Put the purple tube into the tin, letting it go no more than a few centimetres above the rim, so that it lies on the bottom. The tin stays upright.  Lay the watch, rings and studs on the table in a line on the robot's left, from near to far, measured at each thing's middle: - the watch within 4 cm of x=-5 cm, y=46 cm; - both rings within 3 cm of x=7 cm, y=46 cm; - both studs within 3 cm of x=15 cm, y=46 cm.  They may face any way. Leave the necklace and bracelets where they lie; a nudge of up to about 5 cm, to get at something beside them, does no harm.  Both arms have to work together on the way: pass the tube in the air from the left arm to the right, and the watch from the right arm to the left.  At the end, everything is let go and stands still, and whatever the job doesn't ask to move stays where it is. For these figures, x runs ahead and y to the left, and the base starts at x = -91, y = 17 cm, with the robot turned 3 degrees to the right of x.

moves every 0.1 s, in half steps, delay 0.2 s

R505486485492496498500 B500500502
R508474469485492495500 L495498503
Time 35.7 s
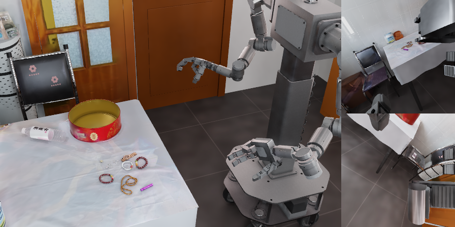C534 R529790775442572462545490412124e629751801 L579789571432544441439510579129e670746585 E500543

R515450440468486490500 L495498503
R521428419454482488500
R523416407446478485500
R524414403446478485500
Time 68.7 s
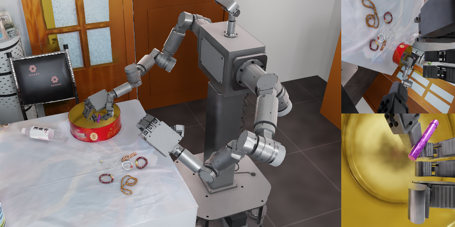C534 R403807683500600500600500504032e480758771 L484742576495555584403476510048e567708509 E500543

hold
hold
hold
hold
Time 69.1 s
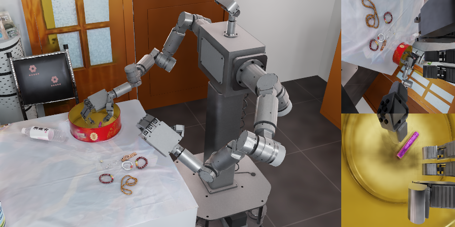C534 R403807683500600500600500504041e479757772 L484742576495555584403476510048e567708509 E500543

hold
R500498500
R500476500
R500454500
R498420499
R500398500
R508400488498498499500
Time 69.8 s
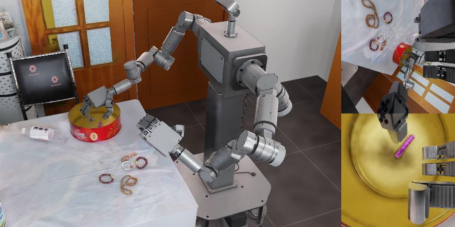C534 R403794683500600500600500504041e475751774 L484742576495555584403476510048e567708509 E500543

R519414477496494499500
R540446448496486499540
R556474426496482499540e501510468
R569492412494478498540e510524459
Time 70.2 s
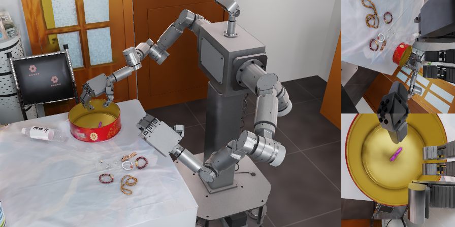C534 R408779676500600499599500511071e470746772 L484742576495555584403476510048e567708509 E500543

R574498405492476497527
R573500407494476498512
R574500405494474500500
R574502405494474500500
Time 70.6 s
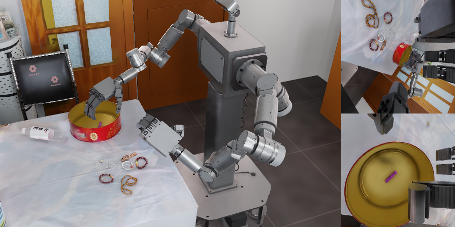C534 R422779658503600495597499526104e471747765 L484742576495555584403476510048e567708509 E500543

R573504407494476498500
R565516417494482498500e528528444
R555530428496488499500e540538446
R552550438499494497500
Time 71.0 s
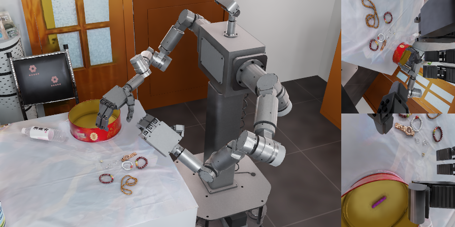C534 R437780639504600491591500542104e475751754 L484742576495555584403476510048e567708509 E500543

R545560444
R541560449
R540560453e573542450
R527542465e560532462
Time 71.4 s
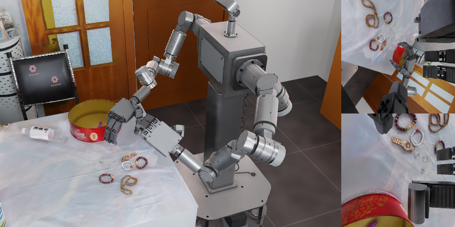C534 R446792627505599491590500544105e485758743 L484742576495555584403476510048e567708509 E500543

R519524475
R510514491
R503502497
hold
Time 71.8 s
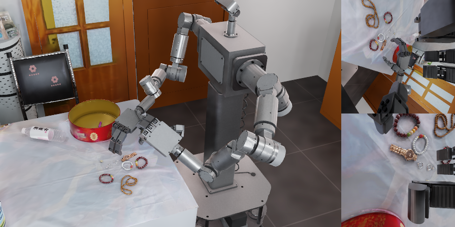C534 R451798621505599491590500544105e494763737 L484742576495555584403476510048e567708509 E500543

hold
R496504505500498500496
R494510511
R488520523
R480528531499498502500
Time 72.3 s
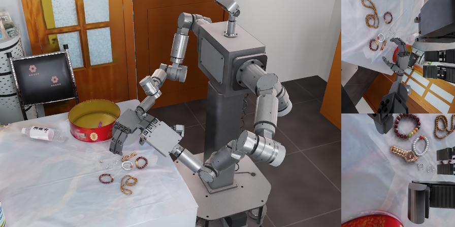C534 R450799623505599491589500545104e494764739 L484742576495555584403476510048e567708509 E500543

R480534533
R483534530500498500500
R490532518
R495530509
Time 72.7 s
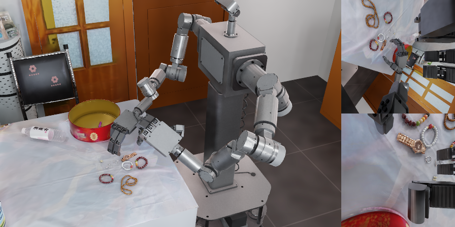C534 R446806629505599490589500546104e495765743 L484742576495555584403476510048e567708509 E500543

R499522504
R500512500
R501506498
hold
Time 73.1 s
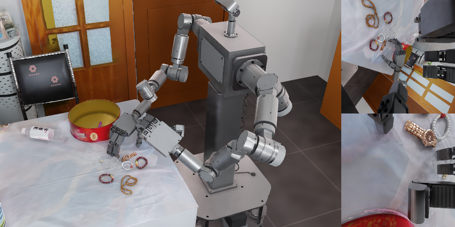C534 R445810630504599491589500546104e496766743 L484742576495555584403476510048e567708509 E500543

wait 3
R500502500
R500504500
R500506500
R498506499
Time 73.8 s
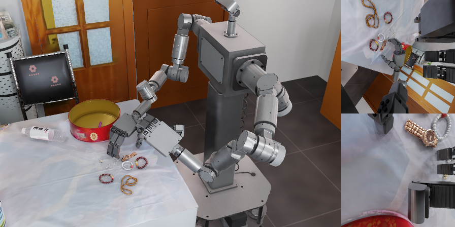C534 R445810630504599491589500546104e497767743 L484742576495555584403476510048e567708509 E500543

R500506500
R500506500
R500506500
R500500500
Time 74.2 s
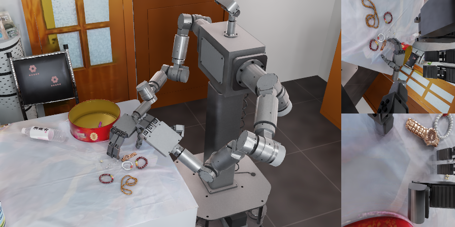C534 R445811630505599490589500546104e497767743 L484742576495555584403476510048e567708509 E500543

hold
hold
hold
R500502494
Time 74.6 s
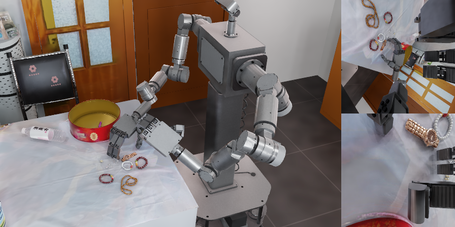C534 R445811630505599490589500546104e498767742 L484742576495555584403476510048e567708509 E500543

R500502489
R507502486
R512502483
R515502482
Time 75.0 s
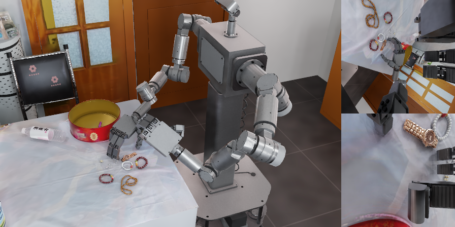C534 R446811628505599490589500546104e499767740 L484742576495555584403476510048e567708509 E500543

R514502486
R510500489
R504502495500500500469
R503506499500500500469
